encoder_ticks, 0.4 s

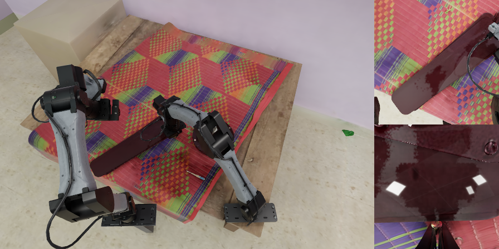R joints 40 139 114 -65 0 8, 357 65 13, 1 1 -100, 53 -85 0, 6. L joints 13 78 99 -83 6 12, 281 286 325, 48 1 -88, -1 -100 -1, 98. Camera -149 -10 923, 53 1 -85, -1 -100 -2
2509,3626,3343,1313,2049,2140,6,2197,2932,3175,1103,2115,2189,98

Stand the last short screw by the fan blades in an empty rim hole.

2524,3540,3303,1288,2048,2180,0,2197,2932,3175,1103,2115,2189,98
